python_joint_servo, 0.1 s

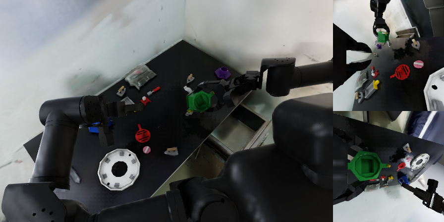R joints 83 -138 -80 -125 -23 26 27, 417 79 114, 24 69 -68, 64 42 65, 84. L joints 56 90 67 -100 -82 -60 37, 417 335 148, 34 -75 -56, 47 66 -59, 23. Camera -29 326 767, 54 -12 -83, -21 -98 1
right.servo_j([1.446, -2.401, -1.391, -2.177, -0.399, 0.450, 0.476])
right.gripper.move(0.084)
left.servo_j([0.986, 1.563, 1.176, -1.737, -1.437, -1.049, 0.650])
left.gripper.move(0.023)

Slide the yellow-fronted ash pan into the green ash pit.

right.servo_j([1.482, -2.445, -1.454, -2.132, -0.551, 0.523, 0.461])
right.gripper.move(0.042)
left.gripper.move(0.024)
